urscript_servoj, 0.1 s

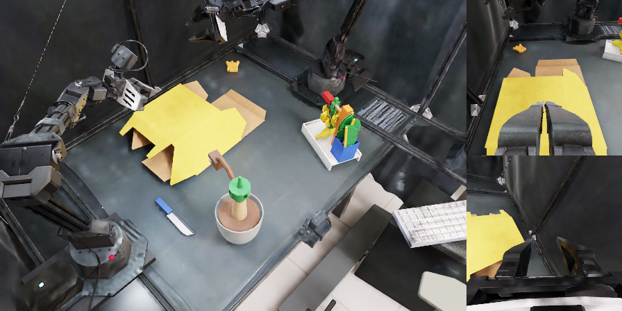R joints -40 -13 32 -25 5 -2, 318 -121 270, 63 66 -41, 77 -48 42, 48. L joints 52 -16 37 -65 44 91, 205 123 242, 2 -86 -52, -100 -1 -3, 0. Camera -510 512 918, 45 -44 -78, -71 -71 0
servoj([-0.7060, -0.2340, 0.5543, -0.4293, 0.0876, -0.0268]) # right
rq_move(59) # right
servoj([0.9048, -0.2841, 0.6464, -1.1432, 0.7682, 1.5841]) # left
rq_move(255) # left

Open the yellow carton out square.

servoj([-0.7939, -0.1690, 0.5497, -0.5426, -0.0823, 0.1134]) # right
rq_move(58) # right
servoj([0.9041, -0.2597, 0.6505, -1.1483, 0.7695, 1.5856]) # left
